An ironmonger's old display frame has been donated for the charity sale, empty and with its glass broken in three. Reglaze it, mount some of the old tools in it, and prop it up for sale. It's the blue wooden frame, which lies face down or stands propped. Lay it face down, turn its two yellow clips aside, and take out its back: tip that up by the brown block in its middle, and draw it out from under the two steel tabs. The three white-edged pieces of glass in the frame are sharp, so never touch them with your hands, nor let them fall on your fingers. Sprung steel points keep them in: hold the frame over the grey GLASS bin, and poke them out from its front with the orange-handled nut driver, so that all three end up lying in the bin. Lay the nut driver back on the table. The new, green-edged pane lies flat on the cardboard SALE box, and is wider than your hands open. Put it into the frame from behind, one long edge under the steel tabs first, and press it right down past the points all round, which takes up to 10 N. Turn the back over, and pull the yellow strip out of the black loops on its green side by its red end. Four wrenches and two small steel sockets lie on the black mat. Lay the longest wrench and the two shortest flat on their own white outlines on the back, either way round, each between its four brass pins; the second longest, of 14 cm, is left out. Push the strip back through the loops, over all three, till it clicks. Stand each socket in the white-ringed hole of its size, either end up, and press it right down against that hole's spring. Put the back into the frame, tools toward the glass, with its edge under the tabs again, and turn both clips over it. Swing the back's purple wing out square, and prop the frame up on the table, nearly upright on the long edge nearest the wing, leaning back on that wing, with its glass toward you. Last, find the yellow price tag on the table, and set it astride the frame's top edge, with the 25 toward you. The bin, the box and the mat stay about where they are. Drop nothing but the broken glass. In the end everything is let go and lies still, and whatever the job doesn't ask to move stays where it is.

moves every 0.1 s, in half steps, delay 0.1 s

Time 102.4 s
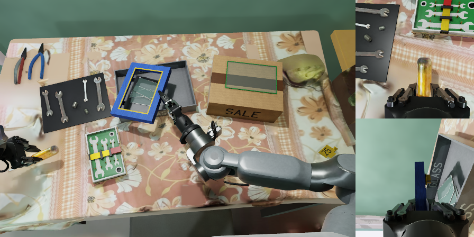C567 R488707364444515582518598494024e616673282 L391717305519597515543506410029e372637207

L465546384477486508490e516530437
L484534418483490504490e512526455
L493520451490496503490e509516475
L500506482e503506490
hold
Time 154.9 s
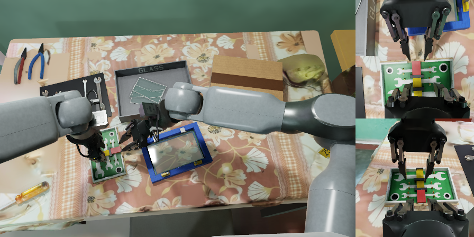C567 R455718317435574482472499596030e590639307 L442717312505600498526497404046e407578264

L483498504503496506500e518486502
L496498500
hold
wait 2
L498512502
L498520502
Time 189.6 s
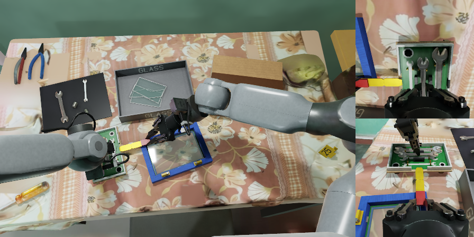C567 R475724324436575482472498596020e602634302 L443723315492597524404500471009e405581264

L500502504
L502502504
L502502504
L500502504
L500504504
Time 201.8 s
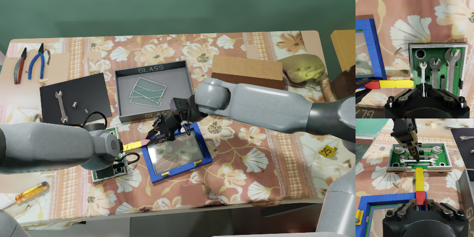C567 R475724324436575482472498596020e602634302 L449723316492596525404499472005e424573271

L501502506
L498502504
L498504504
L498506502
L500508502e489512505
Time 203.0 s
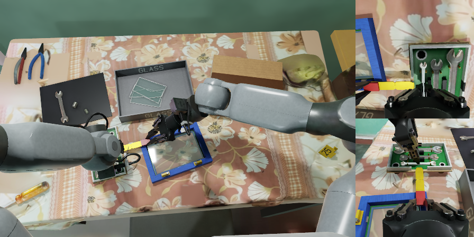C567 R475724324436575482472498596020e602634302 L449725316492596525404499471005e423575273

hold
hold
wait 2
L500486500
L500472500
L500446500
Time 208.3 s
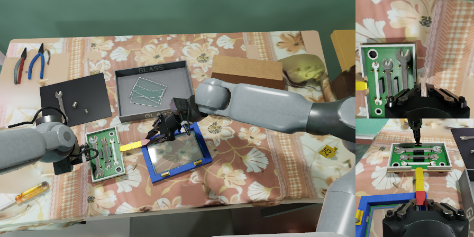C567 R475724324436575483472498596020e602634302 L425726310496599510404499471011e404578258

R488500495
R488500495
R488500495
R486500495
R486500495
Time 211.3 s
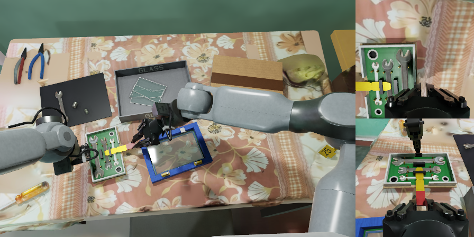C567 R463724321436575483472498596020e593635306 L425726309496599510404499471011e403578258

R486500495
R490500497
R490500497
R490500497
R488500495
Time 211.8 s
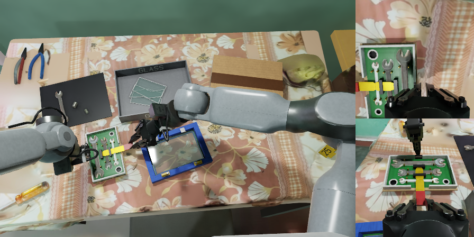C567 R460724320436575483472498596020e592636306 L425726309496599510404499471011e403578258

R486500495
R488500497
R490500497
R488500495
R486500495
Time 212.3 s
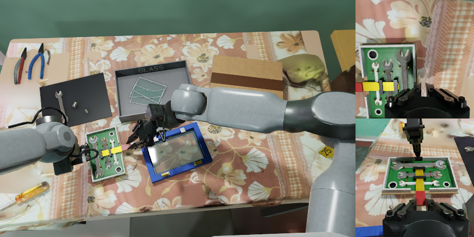C567 R459724320436575483472498596020e590636307 L425726309496599510404499471011e403578258

R486500495e485490505
R490500495e490490503
R490500495
R488500495
R486500495
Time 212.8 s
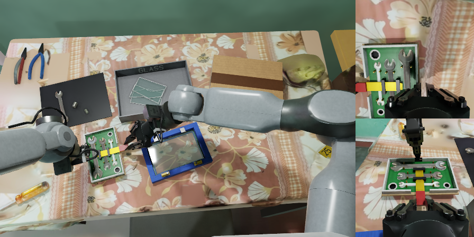C567 R456724319436575483472498596020e588635307 L425726309496599510404499471011e403578258

R486500495
R490500495
R490500495
R488500495
R484500494
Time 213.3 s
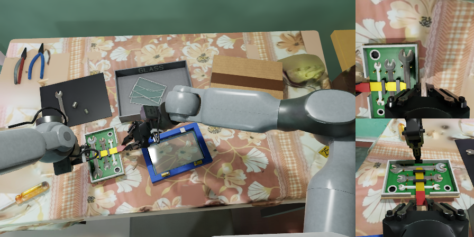C567 R455724319436575483472498596020e587635308 L425726309496599510404499471011e403578258

R484500494
R488500495
R490500495
R488500495
R486500495
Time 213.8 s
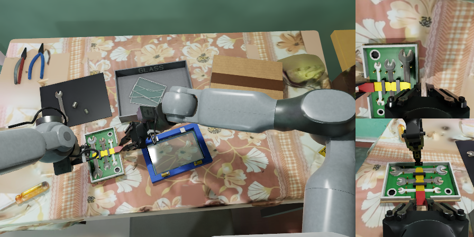C567 R452724318436575483472498596020e585635308 L425726309496599510404499471011e403578258

R486500495
R490500495
R488500495
R488500495
R486500495
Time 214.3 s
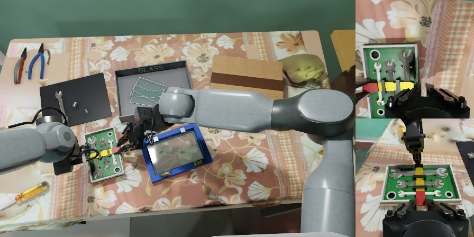C567 R450724317436575483472498596020e583636308 L425726309496599510404499471011e403578258

R486500495
R488500495e488492503
R492500495e492492501
R496500498
R496500498
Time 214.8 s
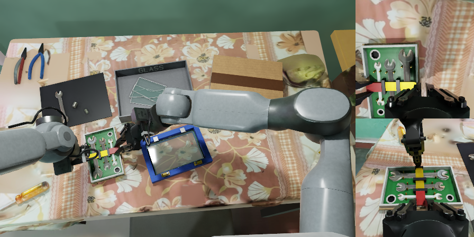C567 R449724317436575483472499596020e582635309 L425726309496599510404499471011e403578258

R496500498
R496500498
R498500498500500500514
R498500498500500500509
R498500498500500500507
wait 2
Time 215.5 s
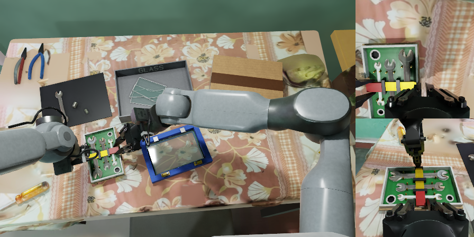C567 R448724317436575483472498596028e582634309 L425726309496599510404499471011e403578258

hold
R520464506
R539430512
R530442517
R513474515
R504498502
hold
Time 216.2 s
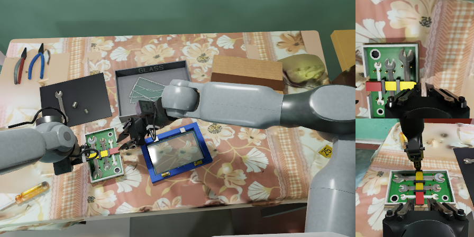C567 R453715318436575483472498596028e586630308 L425726309496599510404499471011e403578258

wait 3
L494488501500500500516
L488476501500500500516
L490452503502500500512e483484450
L496436502e482480438
L502456504
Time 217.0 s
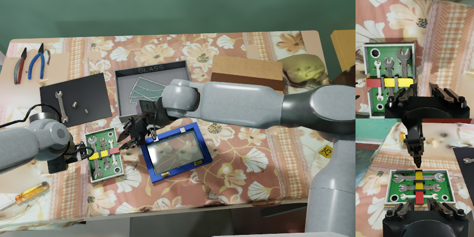C567 R453715318436575483472498596028e587630308 L423720309496599509404499471026e402576253

L502484504
hold
hold
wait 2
L492500517502502500500e500502504
L480506562512506499500e502508520
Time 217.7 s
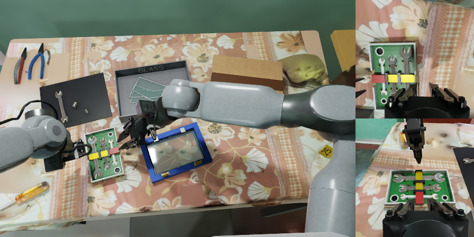C567 R453715318436575483472498596028e587630308 L424716310496599510404499472026e401575250

L462510619522514498500e506518541
L445512653528522501500e510526557
L435514668530530505500e512536565
L438516659525536507500e513542570
L444518637520538506500e513546568
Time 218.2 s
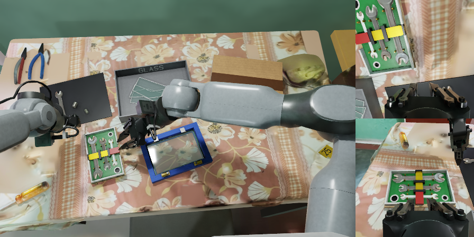C567 R453715318436575483472498596028e587630308 L415719341502595530400504493026e403581260

L451518608514536505500e512544557
L461518574507530507500e510538545
L474512544503518506500e507524529
L490504521502508502500e505510513
L497500510
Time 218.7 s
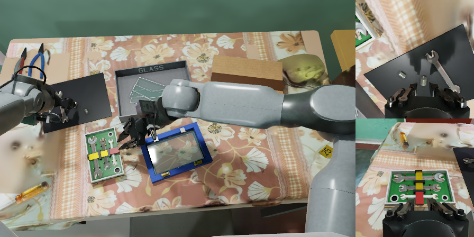C567 R453715318436575483472498596028e587630308 L406724360507593537402500518026e405589271

L500498504
hold
hold
L500508502
L500518504500504500500
L500516502
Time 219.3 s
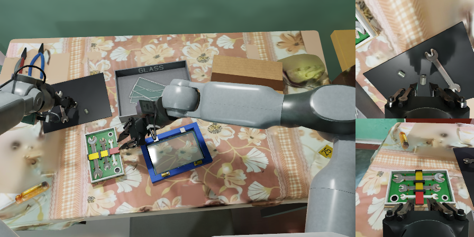C567 R453715318436575483472498596028e587630308 L406724361507593537402500520026e405590272

L498512502e478520494
L500512504500502500500e475522491
L498516502
L500514504500502500500
L498516502
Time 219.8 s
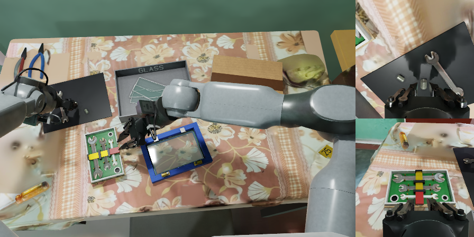C567 R453715318436575483472498596028e587630308 L406728361508593536402500522026e402594272

L500516500500504500500
L498510500
L498504502e488510495
Le489508493
hold
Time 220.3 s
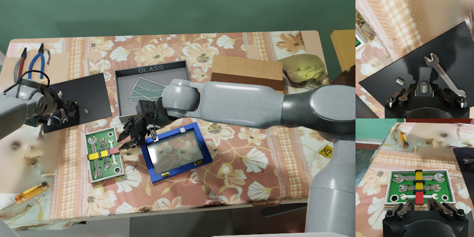C567 R453715318436575483472498596028e587630308 L406730361509593536403500524026e401596273

hold
L496502502
hold
hold
hold
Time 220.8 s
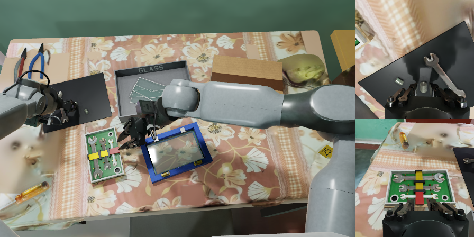C567 R453715318436575483472498596028e587630308 L406730361509593536403500524026e400596272

hold
L500500500500500500474
L500500500500500500474
L500500500500500500483
L500500500500500500489
L500500500500500500489
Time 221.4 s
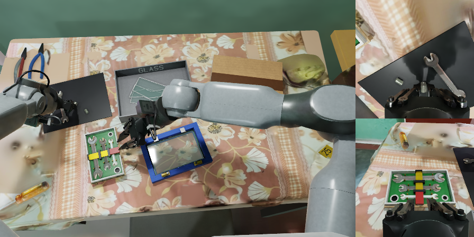C567 R453715318436575483472498596028e587630308 L406730361509593536403500523013e400596272

L500500500500500500489
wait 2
L500480500
L500460500
L502436502
L502428498
L504452500
L504484500e493494487
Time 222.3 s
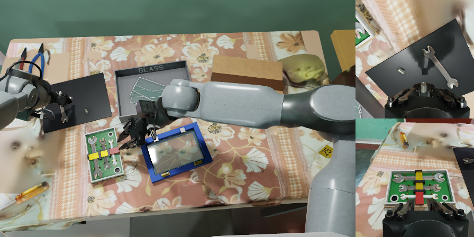C567 R453715318436575483472498596028e587630308 L406719361508593537403500523013e400590268

L505502494e492504495
L504502498
L504502498
hold
hold
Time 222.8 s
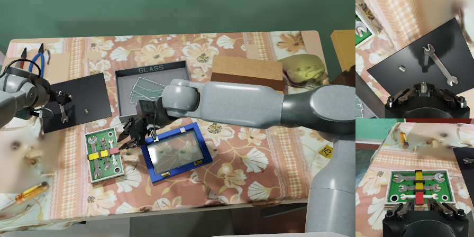C567 R453715318436575483472498596028e587630308 L406718361509593537403500523013e399590266

hold
L504500500502498498490e498500498
L510498503505492494490e491504491
L515496508507482489490e479510484
L521492514512474481490e470518477
L525490514512466477490e463522470
L521490508511460473490e457528464
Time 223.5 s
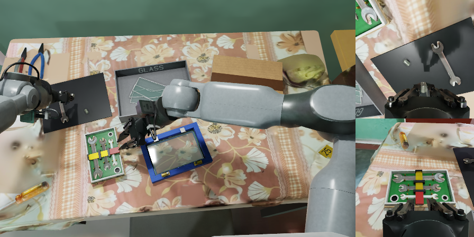C567 R453715318436575483472498596028e587630308 L408718363511589544401508508013e395593262

L524488500509454469490e454534457
L519490488505448466490e453538451
L522492476499444466490e453542447
L524496462492444463490e455548443
L534500445486446460490e458550442
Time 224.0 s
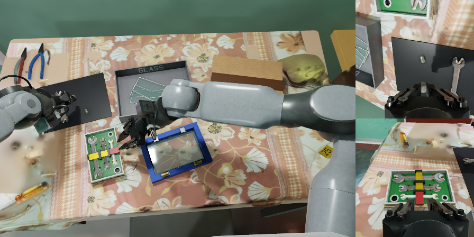C567 R453715318436575483472498596028e587630308 L412716360512585552414535463013e383602251

L541500430480448460490e460552438
L554498417474454459490e466554438
L565494412470460459490e470554441
L571488409470468461490e475552443
L575482407469474463490e481548446
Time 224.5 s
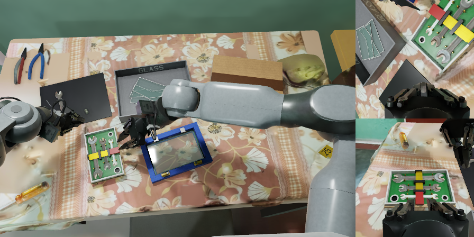C567 R453715318436575483472498596028e587630308 L423717339523590538455544423013e375615236

L575476409469480465490e485544450
L570468422475488467490e490538457
L559470435480492474490e493530465
L543476452486494483490e496522476
L527482472491498489490e497514486
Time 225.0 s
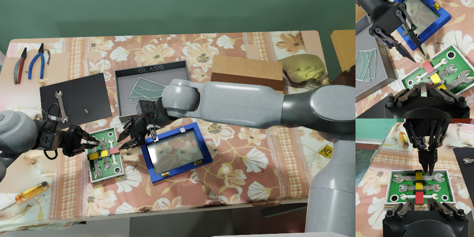C567 R453715318436575483472498596028e587630308 L440712318544588520478532408013e371625225

L511490491e499506494
hold
hold
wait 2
L507506491494498495490e500504498
L523520470482494482490e500512500
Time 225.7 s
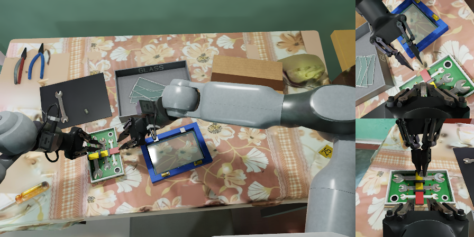C567 R453715318436575483472498596028e587630308 L443710316547586518479530407013e371627224

L539534448469488467490e498520500
L546538438462482458490e498524496
L542530442460478456490e499524494
L528520457466480462490e499520494
L513512475478486478490e500512496
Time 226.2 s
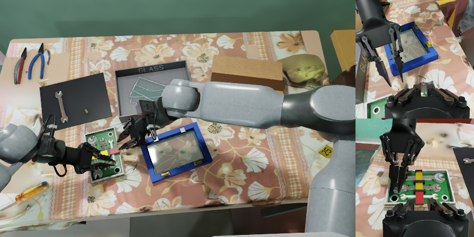C567 R453715318436575483472498596028e587630308 L454716303572569503498506400013e371631223

L503506492493494491490e500504498
hold
hold
L498500504
L498500504
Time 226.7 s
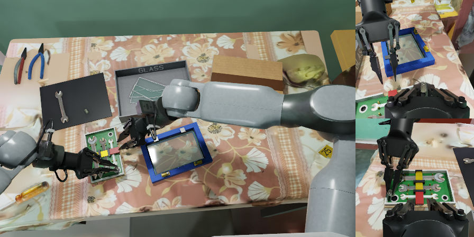C567 R453715318436575483472498596028e587630308 L455717300577564501502500400013e371633223

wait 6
L500506500
L500512500
L500514498
L500514498
L500516498
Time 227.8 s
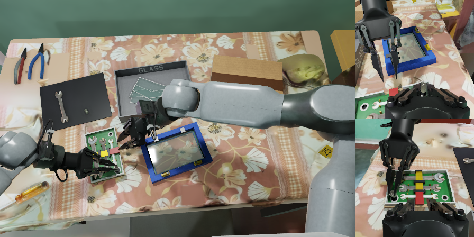C567 R453715318436575483472498596028e587630308 L454719301577564502503500400013e371633223

L500516498
L500510496
L500504498
hold
hold
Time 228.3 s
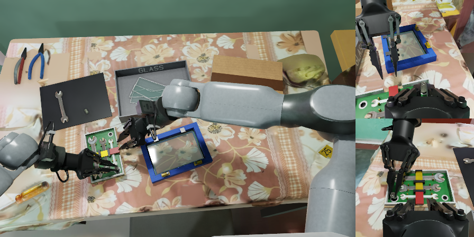C567 R453715318436575483472498596028e587630308 L454721301577564502503500400013e371632224

L502502496
L502502496
L502506496
L502510496
L502512496
L500510498
L500508498
L500508498
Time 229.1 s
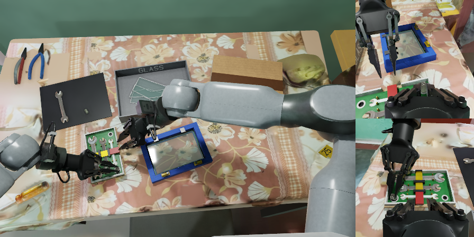C567 R453715318436575483472498596028e587630308 L455722301577564502503500400013e371632225

L502508498
L502508500
L502506498
L504504498
L504504498
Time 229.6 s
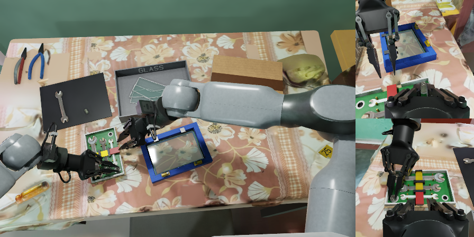C567 R453715318436575483472498596028e587630308 L455723301577564502503500400013e371632226

L504504496498500498490
L502506496499500492490
L500506496499500490490
L496508498499500490490
L496508498499500488490
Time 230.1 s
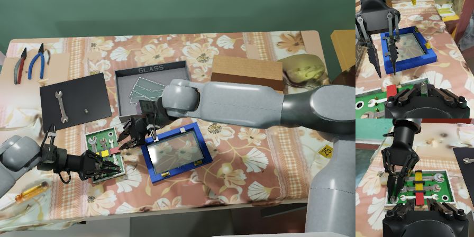C567 R453715318436575483472498596028e587630308 L456723301581559503503500400013e371632227

L494508495497500486490
L494508495497500486490
L492510495500502484490
L490512497500502482490
L492512497497500490490
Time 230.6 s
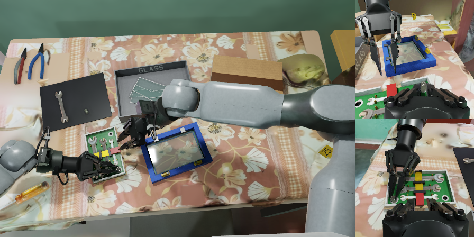C567 R453715318436575483472498596028e587630308 L455724301589546502502501400013e372633230

L492510497
L494508495
L494510495
L494510495
L494508495
L494508495
L494510495
L498504498500500502514
L500500500500500500507
L500500500500500500505
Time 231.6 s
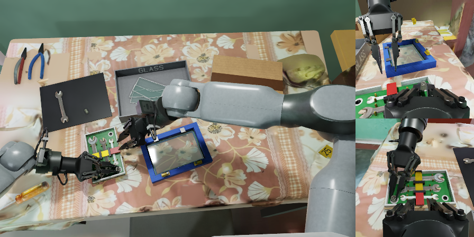C567 R453715318436575483472498596028e587630308 L455724301590543502502500400017e372633232

hold
L502488498499500514500
L502476498497500526500
L510468505501502514500
L512480505
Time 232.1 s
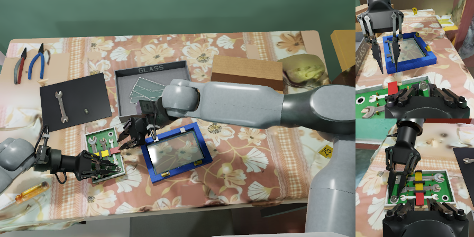C567 R453715318436575483472498596028e587630308 L454722301585553502503499400020e371633228

L503498508
L500500516
L499506512
L500512502
L500512498
